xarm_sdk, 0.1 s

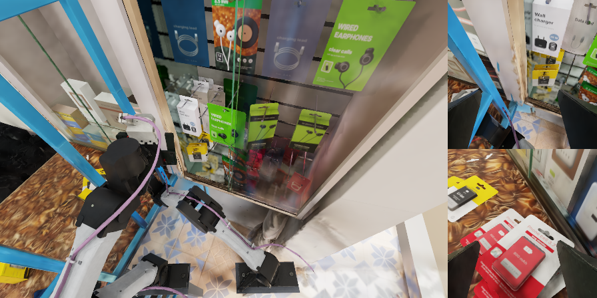R 417 383 83, 64 76 -6, 77 -64 2, 87. L 297 147 425, 98 1 -18, 0 -100 -7, 87. Camera -82 -61 866, 62 1 -78, -1 -100 -3
right.set_servo_cartesian([417.4, 382.6, 82.7, 165.4, -86.4, 64.5])
right.set_gripper_position(850)
left.set_servo_cartesian([296.7, 147.2, 424.9, -159.0, -78.9, -20.6])
left.set_gripper_position(847)

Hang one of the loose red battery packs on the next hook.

right.set_servo_cartesian([422.3, 381.9, 76.5, 172.6, -86.1, 57.0])
left.set_servo_cartesian([294.9, 147.6, 426.6, -158.5, -78.6, -21.2])
left.set_gripper_position(850)
